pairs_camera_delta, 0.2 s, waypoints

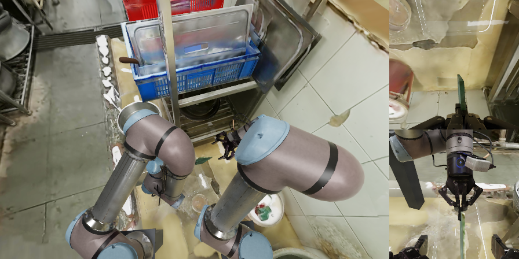R 117 123 954, -69 52 50, -34 -84 41, 87. L -5 198 1039, 62 9 78, -34 -87 37, 2. Camera 1427, 3 -45 -89

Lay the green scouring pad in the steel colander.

R: position x=+0 y=+0 z=+0 grip=+1 | L: position x=-110 y=-23 z=-7 rotation rx=+8.8 ry=-8.8 rz=+4.6 grip=-2
